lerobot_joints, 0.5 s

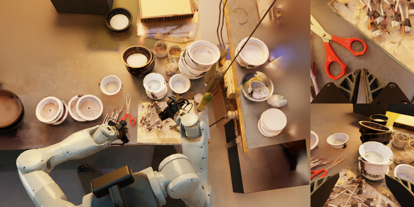R joints -118 -78 124 -134 -3 50 49, 351 -303 166, 77 22 -60, 27 -96 0, 80. L joints 18 -66 25 -98 -80 33 15, 337 -75 5, 16 -44 -88, -94 -34 0, 4. Camera 5 -115 1377, 28 -12 -95, -39 -92 0
{"right_j1.pos": -117.6, "right_j2.pos": -78.3, "right_j3.pos": 123.9, "right_j4.pos": -133.9, "right_j5.pos": -3.3, "right_j6.pos": 49.7, "right_j7.pos": 48.8, "right_grip.pos": 100, "left_j1.pos": 17.9, "left_j2.pos": -66.0, "left_j3.pos": 24.7, "left_j4.pos": -97.9, "left_j5.pos": -79.6, "left_j6.pos": 32.8, "left_j7.pos": 14.9, "left_grip.pos": 5}

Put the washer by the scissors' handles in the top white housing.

{"right_j1.pos": -117.6, "right_j2.pos": -78.3, "right_j3.pos": 123.9, "right_j4.pos": -133.9, "right_j5.pos": -3.3, "right_j6.pos": 49.7, "right_j7.pos": 48.8, "right_grip.pos": 100, "left_j1.pos": 15.8, "left_j2.pos": -64.7, "left_j3.pos": 23.3, "left_j4.pos": -101.1, "left_j5.pos": -81.8, "left_j6.pos": 35.1, "left_j7.pos": 16.0, "left_grip.pos": 1}
